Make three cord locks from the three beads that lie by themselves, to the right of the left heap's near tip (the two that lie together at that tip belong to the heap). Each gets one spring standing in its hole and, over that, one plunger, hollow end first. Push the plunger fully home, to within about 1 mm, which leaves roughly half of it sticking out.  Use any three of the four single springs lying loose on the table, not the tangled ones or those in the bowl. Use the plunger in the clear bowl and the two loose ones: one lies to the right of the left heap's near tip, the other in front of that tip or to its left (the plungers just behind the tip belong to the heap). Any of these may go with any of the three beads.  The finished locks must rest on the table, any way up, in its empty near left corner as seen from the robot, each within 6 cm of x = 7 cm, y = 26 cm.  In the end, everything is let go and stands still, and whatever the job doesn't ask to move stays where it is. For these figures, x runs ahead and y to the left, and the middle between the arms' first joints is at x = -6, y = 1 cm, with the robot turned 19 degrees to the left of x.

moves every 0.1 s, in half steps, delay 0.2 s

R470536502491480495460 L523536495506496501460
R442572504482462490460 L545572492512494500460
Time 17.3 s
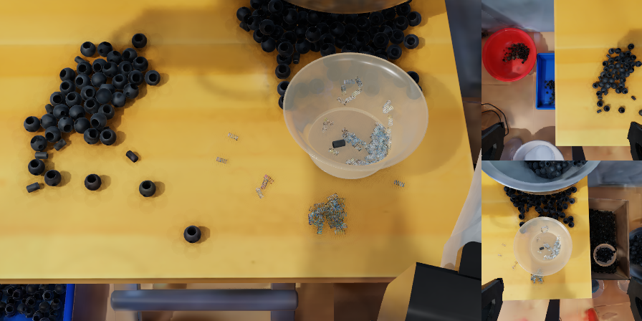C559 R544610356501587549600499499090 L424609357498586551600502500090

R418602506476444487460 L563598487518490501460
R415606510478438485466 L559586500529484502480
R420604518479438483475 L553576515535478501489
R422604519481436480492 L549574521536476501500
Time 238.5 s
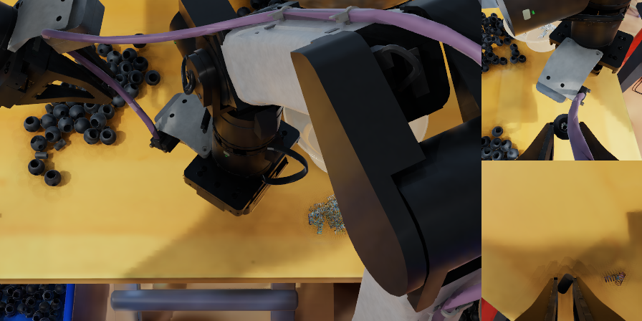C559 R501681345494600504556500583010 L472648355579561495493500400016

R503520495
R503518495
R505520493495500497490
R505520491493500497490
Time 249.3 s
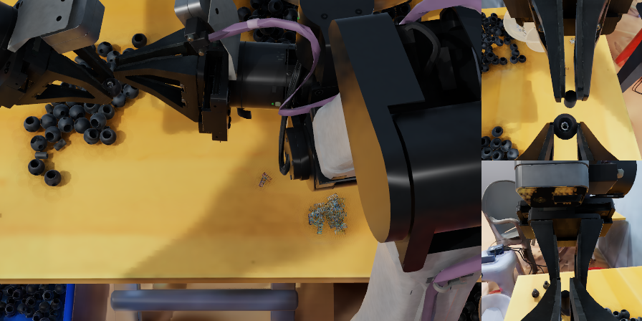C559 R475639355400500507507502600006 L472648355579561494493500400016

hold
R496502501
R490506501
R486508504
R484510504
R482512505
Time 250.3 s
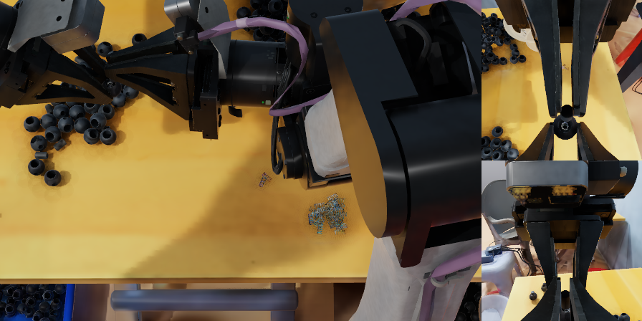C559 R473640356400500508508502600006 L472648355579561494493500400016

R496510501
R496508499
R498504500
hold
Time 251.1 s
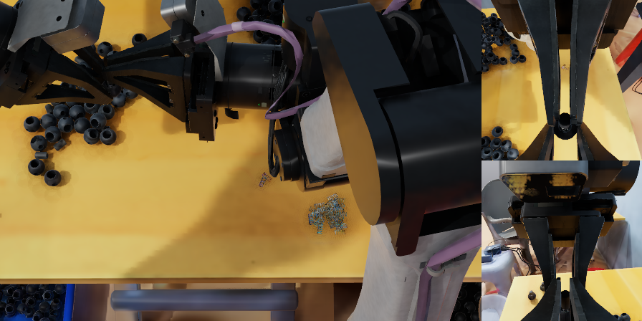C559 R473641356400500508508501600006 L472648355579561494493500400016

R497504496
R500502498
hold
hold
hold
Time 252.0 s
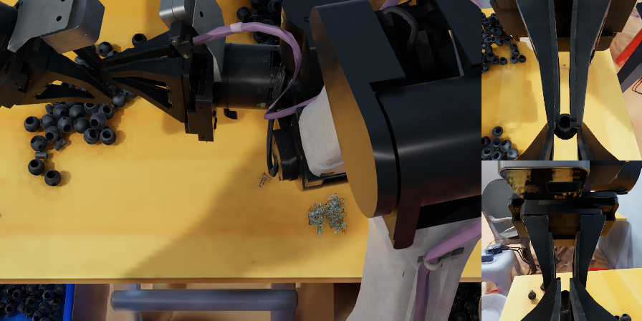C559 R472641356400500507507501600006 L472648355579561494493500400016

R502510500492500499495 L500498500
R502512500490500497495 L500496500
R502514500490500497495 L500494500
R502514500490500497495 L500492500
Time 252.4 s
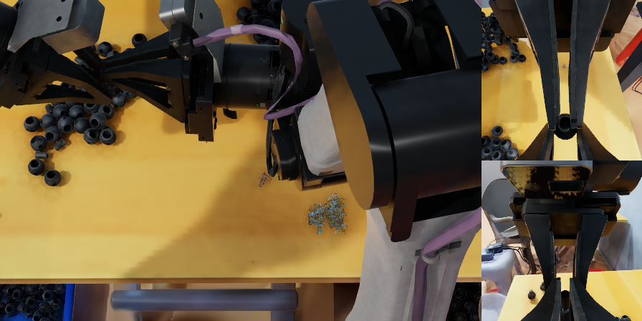C559 R472641356400499505505500600006 L472648355579561494493500400016

R502514500490500497495 L502492500
R502514500490500497495 L502492500
R502514500490502497495 L502492500
R502514500490502497495 L502492500
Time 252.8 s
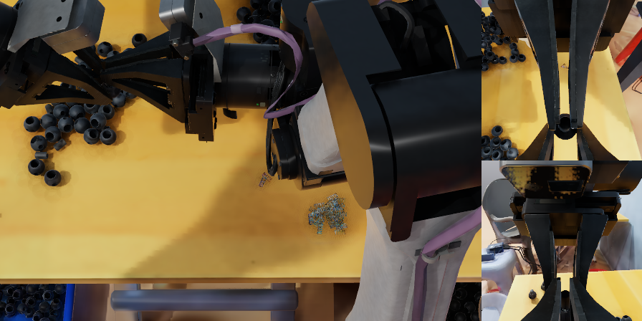C559 R472642356400499505505500600006 L472648355579562494493499400016

R502512500492502499495 L502492500
R502510500494502499495 L502490500
R502508500 L502490500
L502492500
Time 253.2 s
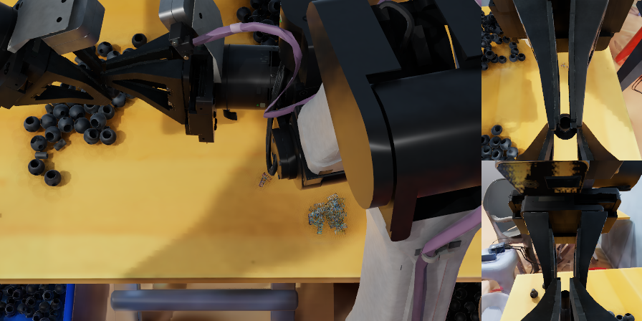C559 R472643356400500505505502600006 L472649355578562494493499400016

L502492500
L502492500
L502492500
L502492500
L502494502
L502494502
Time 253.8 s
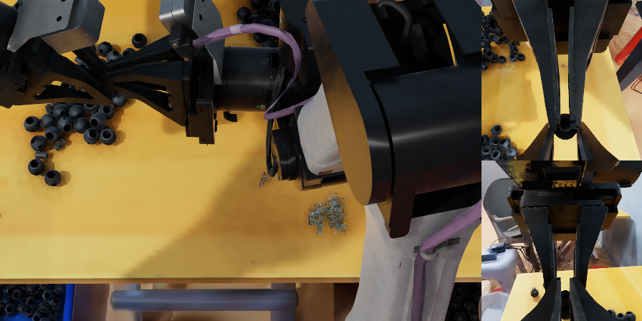C559 R472643356400500505505503600006 L472648355578562494493499400016

L500494502
L500494502
R506498501 L500502502
R512492500 L500510502
R520488497496500499514 L500514502
R528486496 L500518502
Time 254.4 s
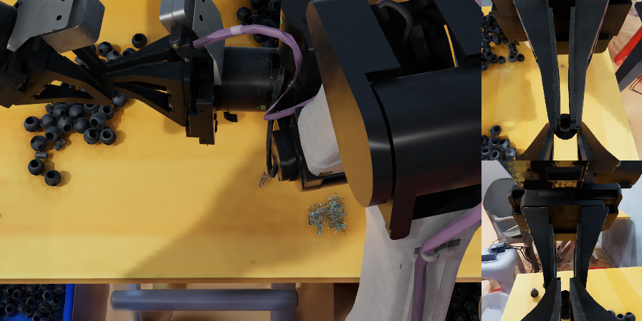C559 R472643356400500505505502600006 L472648354578562494493499400016

R548484495 L488526504
R559474490506494501491 L476534503501500506490
R557464486511492490491 L449558479501476508490
R546460481513490478495 L425580456497450508490
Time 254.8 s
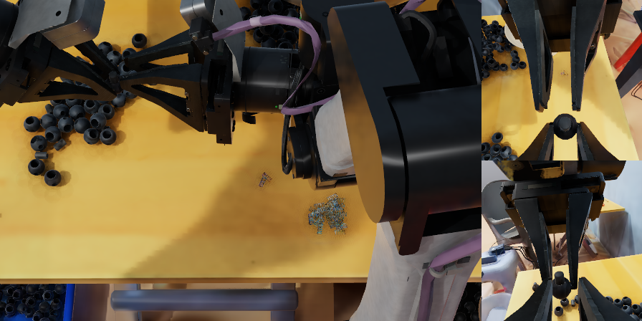C559 R478643357400502509510510599016 L473647355581559494493500400016

R535456479514490468500 L408596436497432510490
R539468474508490458500 L408588447502424512490
R533480465501492464500 L408588463504424512490
R531478461502494469500 L406594463500424512490
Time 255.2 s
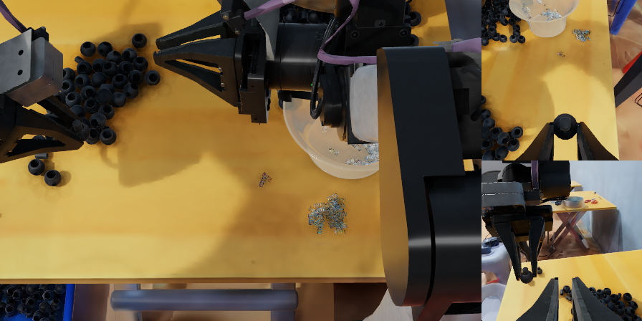C559 R484639359401508510511504599009 L463655345580558512517497401016

R522472458505492477500 L414600466497440510490
R512474460506490487500 L423602467497456510490
R503480467505492495500 L437604471497478510490
R501482482506494501500 L447604471500492512490
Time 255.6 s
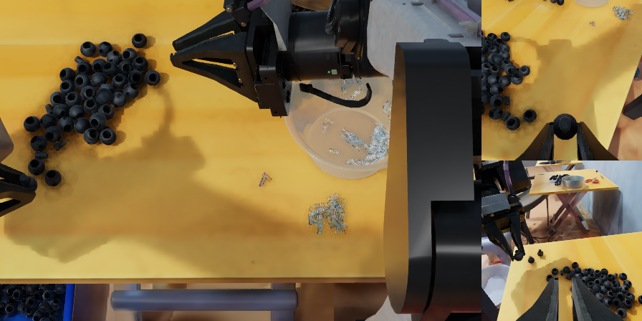C559 R488638358403522509511504599009 L451665337570558542553497415016

R499476496510496503500 L464592475502502514490
R500472502513498504500 L475580477504506516490
R499470506513498506500 L485564480505508518490
R499470508513498506500 L491556481502506516490
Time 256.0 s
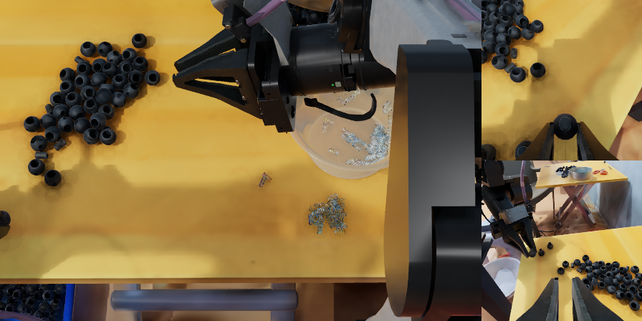C559 R489640354403525506508506599009 L443677335567558547561494421016

R499474506509498507500 L497544480498506514490
R498482502505498505500 L499538480495504511490
R498490498 L499534480493502509490
R498494498 L501532478491502507490
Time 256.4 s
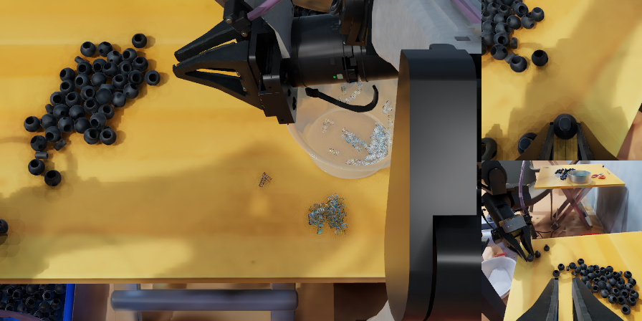C559 R489637355403524507508501600009 L442681335566557549559500419016

R498496500 L503530477491500507490
L503530477489500508490
L503528477489500506490
L498520486491500505490
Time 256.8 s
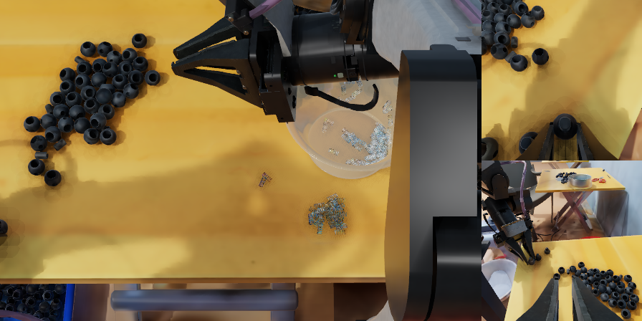C559 R488636355403523507507501600009 L442682335565558549559501419016

L497512492495500505490
L497506496
L500504498
L500504498
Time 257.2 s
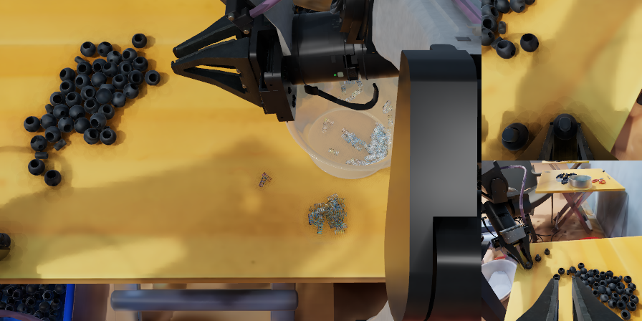C559 R488636355403522507507501600009 L442684333564561547559500419016

L500502498
L499502496498500502514
L499502496498500502509
L500502498498500502507
hold
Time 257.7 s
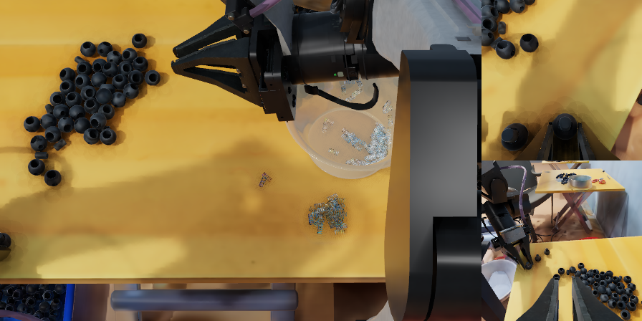C559 R488636355403522507507501600009 L442684333564561547559500419022

hold
hold
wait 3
L498490500
L498478500
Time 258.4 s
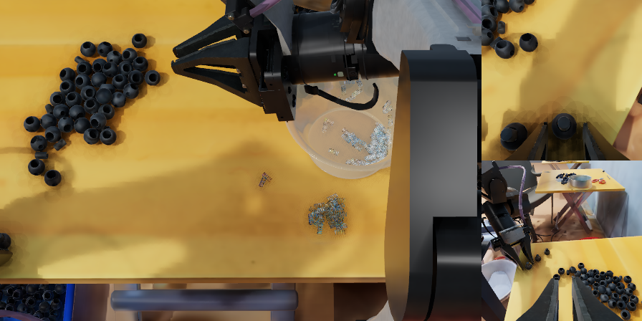C559 R488636355403522507507501600009 L442684333564561547559500419025

L500454500
L504432501
L507414503503500490500
L514408500500500486500
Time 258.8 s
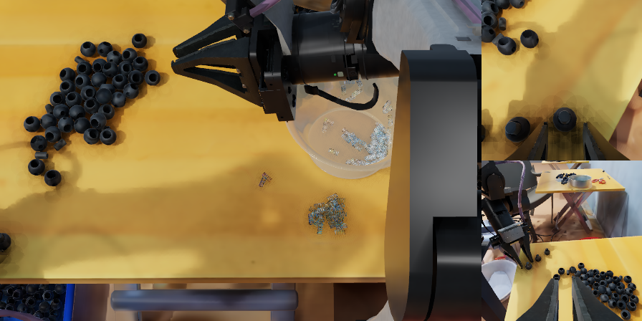C559 R488636355403522507507501600009 L440682332560565546559503419025

L520408495497500482500
L519406493497500482500
L519430493497500482500
L520454495498500484500
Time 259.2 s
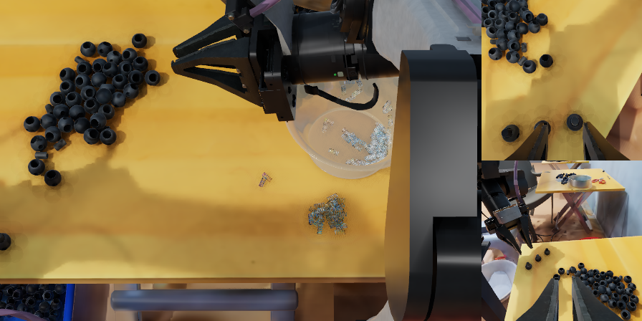C559 R488636355403522507507501600009 L439672333559566547559505419025

L520474495498500484500
L514478500502500488500
L509478505505500489500
L507478507507500491500
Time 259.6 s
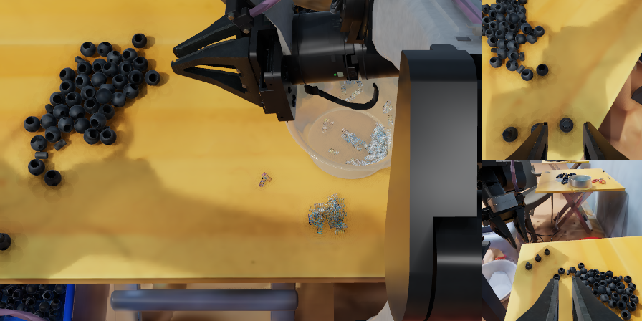C559 R488636355403522507507501600009 L440666332561565545559501419025

L507480509507500491500
L505482509507500493500
L505488507507500495500
L503492506
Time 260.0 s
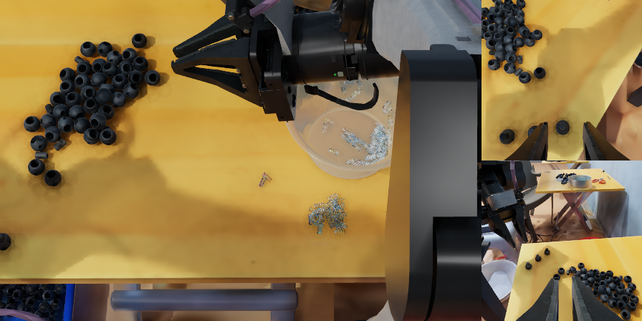C559 R488636355403522507507501600009 L441664332563564545559499419025

L500496502
hold
hold
hold
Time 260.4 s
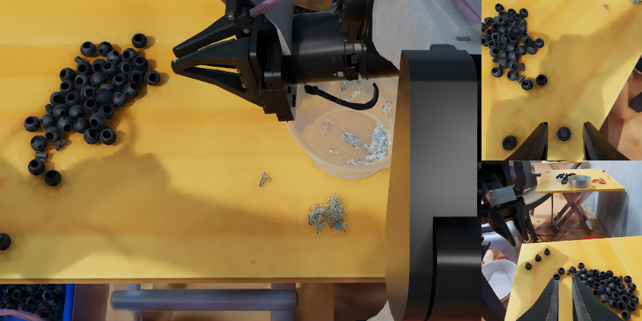C559 R488636355403522507507501600009 L442663332564561546559499419025

hold
hold
hold
hold
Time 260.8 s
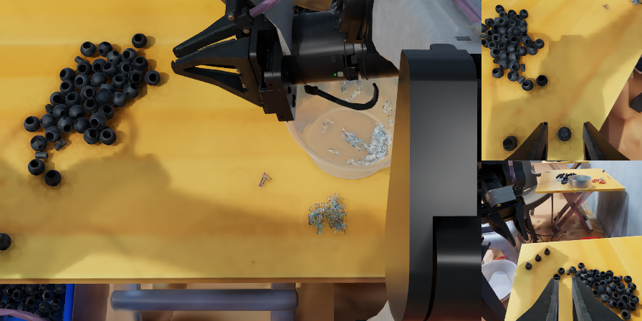C559 R488636355403522507507501600009 L442663332564561546559500419025

hold
hold
hold
hold
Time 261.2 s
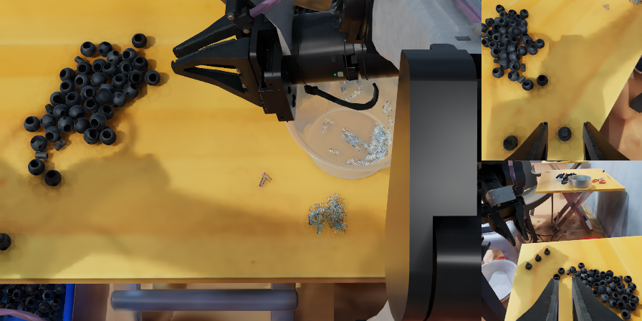C559 R488636355403522507507501600009 L442663332564561547559500419025

hold
hold
hold
hold
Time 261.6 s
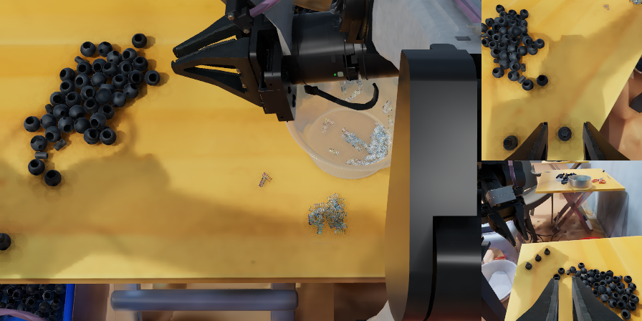C559 R488636355403522507507501600009 L442663332564561547559500419025

done
